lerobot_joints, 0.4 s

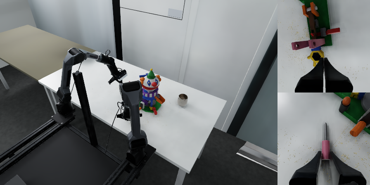R joints 52 103 -20 18 -26 -5, 220 -72 15, 50 38 -78, 62 -78 2, 15. L joints -12 111 -73 -20 39 108, 408 161 79, 24 -24 -94, -93 22 -30, 0. Camera -458 -636 948, 63 45 -63, 59 -81 1
{"right_j1.pos": 52.0, "right_j2.pos": 102.9, "right_j3.pos": -20.4, "right_j4.pos": 17.7, "right_j5.pos": -26.2, "right_j6.pos": -4.9, "right_grip.pos": 16, "left_j1.pos": -12.0, "left_j2.pos": 110.5, "left_j3.pos": -73.4, "left_j4.pos": -20.4, "left_j5.pos": 39.3, "left_j6.pos": 108.4, "left_grip.pos": 0}

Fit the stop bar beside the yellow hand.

{"right_j1.pos": 51.9, "right_j2.pos": 102.9, "right_j3.pos": -20.9, "right_j4.pos": 17.3, "right_j5.pos": -26.0, "right_j6.pos": -4.5, "right_grip.pos": 2, "left_j1.pos": -12.0, "left_j2.pos": 110.5, "left_j3.pos": -73.4, "left_j4.pos": -20.4, "left_j5.pos": 39.3, "left_j6.pos": 108.4, "left_grip.pos": 0}
